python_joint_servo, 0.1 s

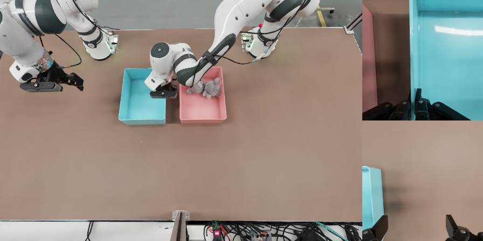R joints 13 -19 -6 -139 -2 121 9, 439 -472 273, 0 -1 -100, 1 -100 1, 86. L joints -37 44 -28 -90 23 130 -72, 367 -83 79, 0 -6 -100, 1 -100 6, 3. Camera 826 24 936, -34 -2 -94, 0 100 -2
right.servo_j([0.224, -0.325, -0.102, -2.423, -0.036, 2.117, 0.150])
right.gripper.move(0.086)
left.servo_j([-0.640, 0.765, -0.480, -1.563, 0.393, 2.277, -1.253])
left.gripper.move(0.003)

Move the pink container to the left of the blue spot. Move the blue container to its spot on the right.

left.servo_j([-0.640, 0.761, -0.482, -1.569, 0.393, 2.288, -1.255])
left.gripper.move(0.038)
